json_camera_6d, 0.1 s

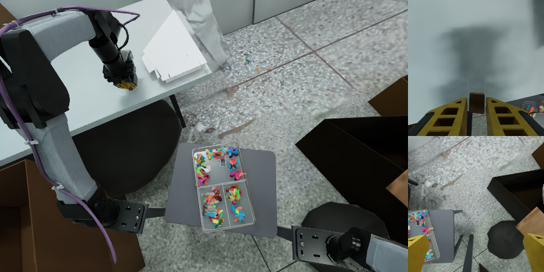R 398 -80 269, 14 -11 98, 99 9 -13, 93. L -272 -187 657, 6 38 92, 99 -13 -2, 15. Camera 561, -7 -38 -92
{"right": {"position": [0.398, -0.080, 0.269], "rotation": [0.077, -0.990, -0.121, 0.987, 0.093, -0.131], "gripper": 0.093}, "left": {"position": [-0.272, -0.187, 0.657], "rotation": [-0.112, -0.915, 0.387, 0.992, -0.128, -0.016], "gripper": 0.015}}

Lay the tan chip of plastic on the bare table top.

{"right": {"position": [0.398, -0.080, 0.269], "rotation": [0.077, -0.990, -0.121, 0.987, 0.092, -0.132], "gripper": 0.093}, "left": {"position": [-0.294, -0.199, 0.655], "rotation": [-0.100, -0.913, 0.395, 0.992, -0.120, -0.028], "gripper": 0.009}}
